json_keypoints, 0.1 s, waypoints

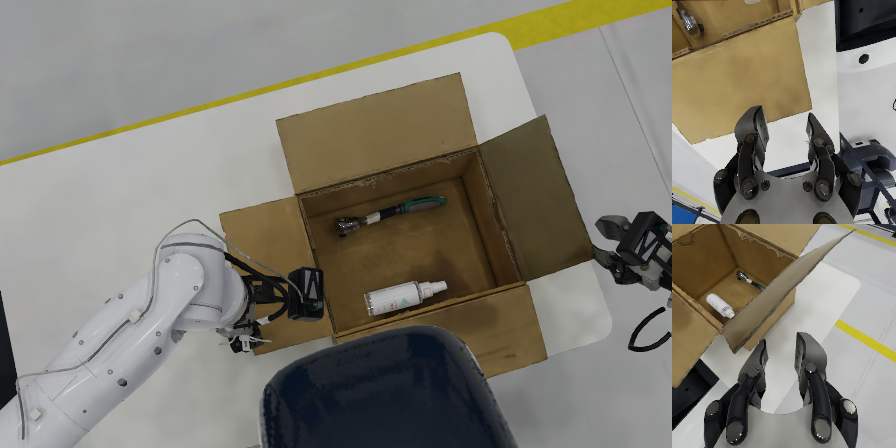R 340 -412 201, 69 55 -47, 62 -78 0, 33. L 365 98 209, -17 -20 -97, -96 28 11, 51. Camera 233 21 1309, 21 -6 -98, -29 -96 0
{"right": {"points": [256.6, -478.4, 257.4, 323.0, -391.7, 201.0, 356.0, -433.2, 201.1]}, "left": {"points": [384.7, 121.9, 325.3, 330.5, 107.9, 213.4, 398.6, 88.2, 205.6]}}

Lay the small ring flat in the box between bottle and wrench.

{"right": {"points": [257.1, -479.1, 256.8, 322.9, -391.7, 200.7, 356.8, -433.9, 200.7]}, "left": {"points": [364.2, 231.8, 320.3, 317.0, 232.9, 204.2, 382.7, 202.8, 199.8]}}
